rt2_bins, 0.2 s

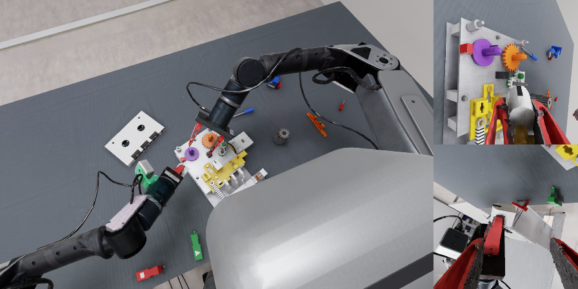R 382 32 226, -34 69 -64, -67 -65 -36, 52. L 359 107 187, 56 -59 -59, 17 -62 77, 18. Camera 169 76 773, 34 -15 -93, -40 -91 0

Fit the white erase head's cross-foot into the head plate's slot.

0 129 134 132 121 151 91 118 131 122 130 128 125 123 255
